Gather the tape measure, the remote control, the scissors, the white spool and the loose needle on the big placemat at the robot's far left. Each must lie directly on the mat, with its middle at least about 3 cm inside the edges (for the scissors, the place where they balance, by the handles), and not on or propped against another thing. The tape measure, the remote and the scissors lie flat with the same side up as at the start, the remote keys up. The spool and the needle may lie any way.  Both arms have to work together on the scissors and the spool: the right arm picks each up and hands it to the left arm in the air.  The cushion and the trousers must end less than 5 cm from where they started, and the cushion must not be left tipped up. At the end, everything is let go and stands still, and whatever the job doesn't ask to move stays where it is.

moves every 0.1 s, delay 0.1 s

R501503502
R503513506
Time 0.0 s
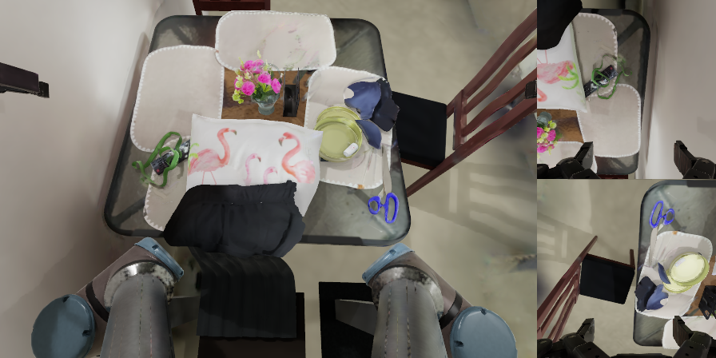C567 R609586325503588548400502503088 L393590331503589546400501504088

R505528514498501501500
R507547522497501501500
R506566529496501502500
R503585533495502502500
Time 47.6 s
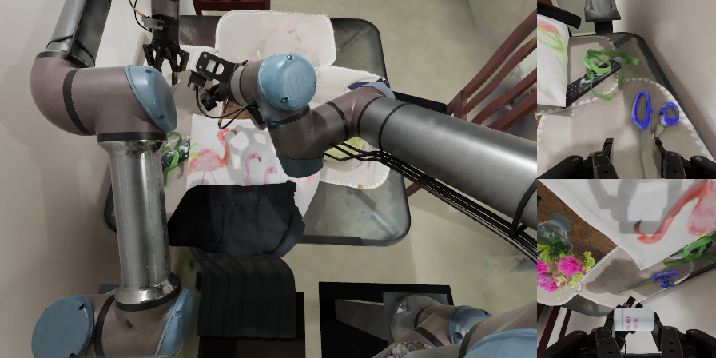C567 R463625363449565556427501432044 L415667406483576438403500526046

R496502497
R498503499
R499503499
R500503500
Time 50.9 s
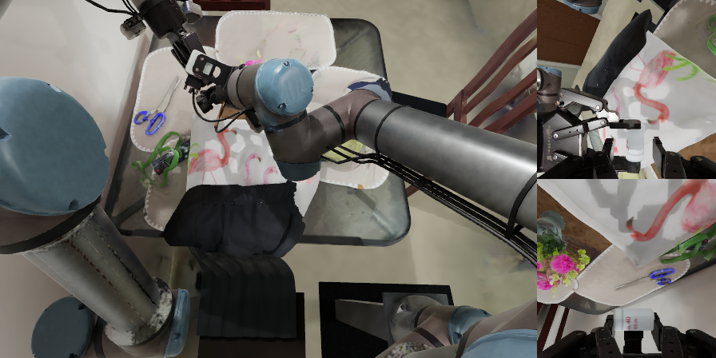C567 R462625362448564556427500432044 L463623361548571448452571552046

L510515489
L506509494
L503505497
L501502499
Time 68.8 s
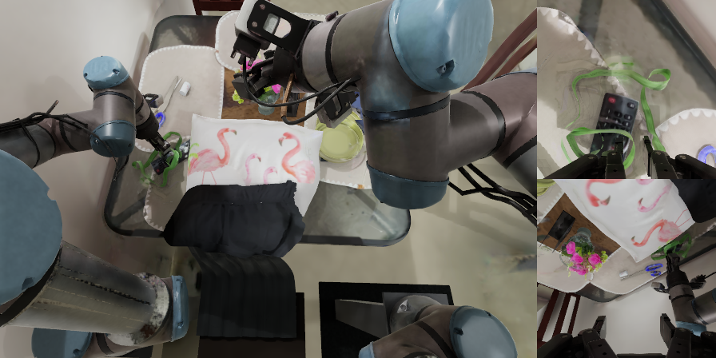C567 R488587340448564556427500432064 L414681353500600500424500565024

L501501500500500500476
L501501500500500500476
hold
L501501500500500500490
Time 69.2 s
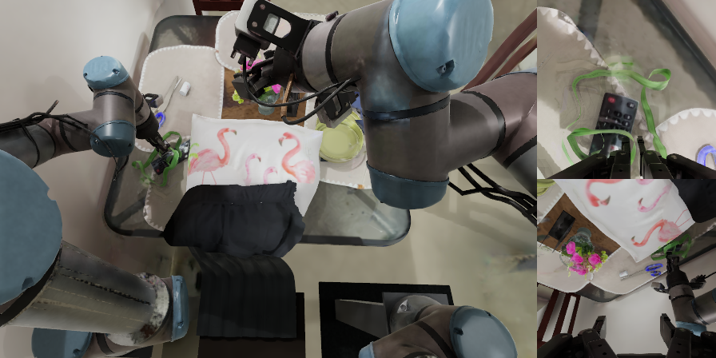C567 R488587340448564556427500432064 L414681353500600500424500565004

hold
L500496499
L500492499
L501473501
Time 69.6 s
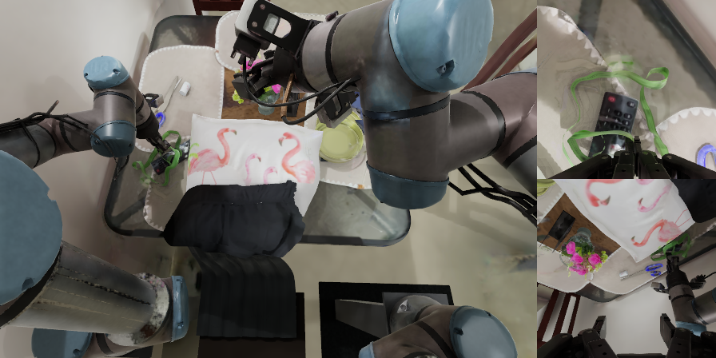C567 R488587340448564556427500432064 L414681353500600500424500565002

L502455503
L508441515
L515434526
L515444526
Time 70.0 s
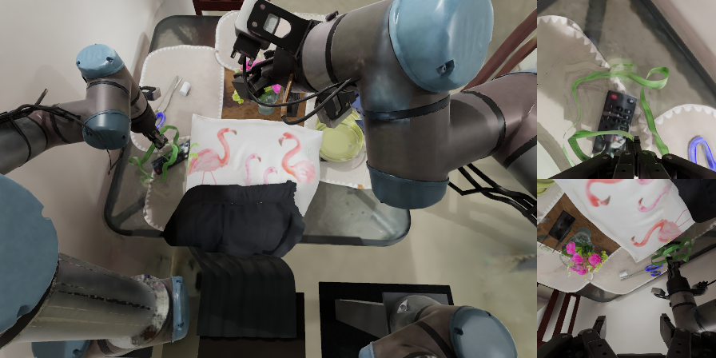C567 R488587340448564556427500432064 L416671355500600500424500565002

L514457523
L509472515
L505483509
L503490505
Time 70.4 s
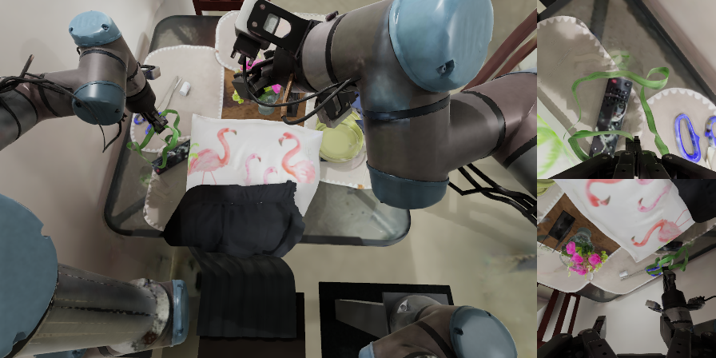C567 R488587340448564556427500432064 L419662360500600500424500565002

L501494503
L500496501
L500498501
hold
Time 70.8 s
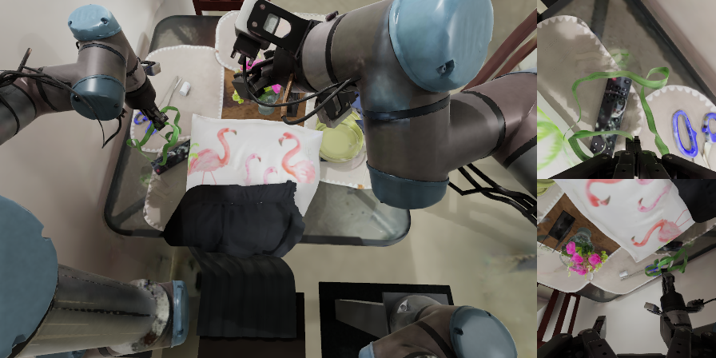C567 R488587340448564556427500432064 L419661361500600500424500565002

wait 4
L499500503
L498498514500503500498
L496496531500506501498
L494494551500509502498
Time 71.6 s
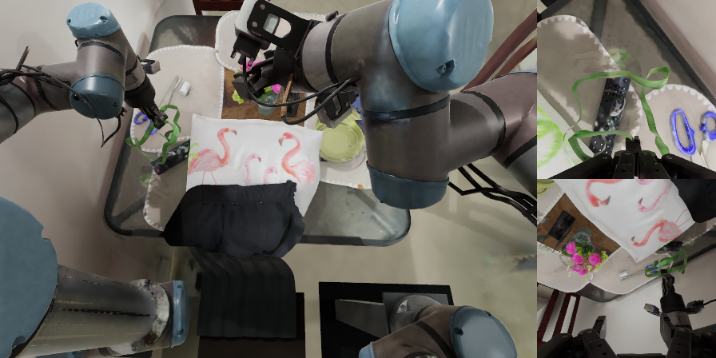C567 R488587340448564556427500432064 L419659363500600501425499566002

L492494572501513503498
L490495590501516503498
L490497606501520504498
L490502617501522504498
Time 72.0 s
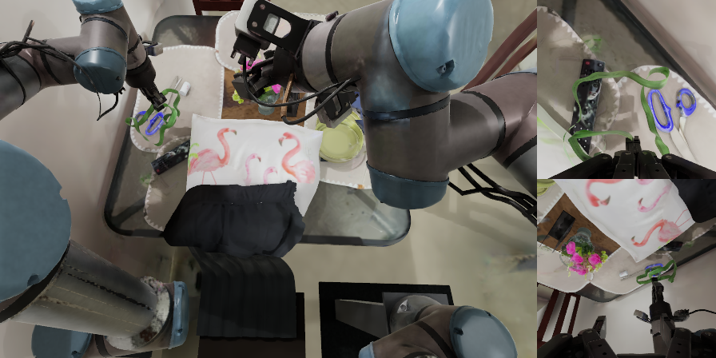C567 R488587340448564556427500432064 L417658378498600502432497573002

L491508625501524505498
L493516628501526506498
L496523627500526506498
L498531623500526506498
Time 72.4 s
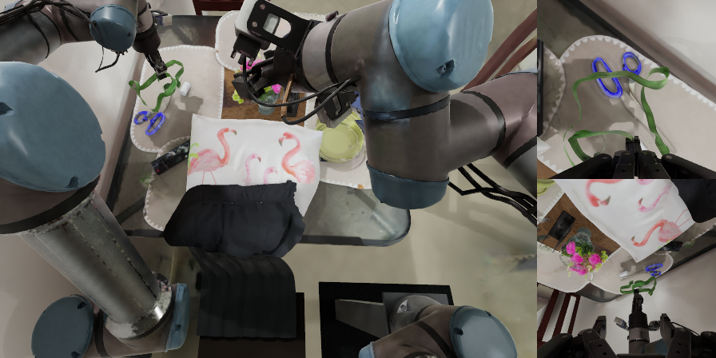C567 R488587340448564556427500432064 L416658407494600504447494585002

L501537615500526506498
L502541605500525506498
L504544592500523506498
L505544578500521505498
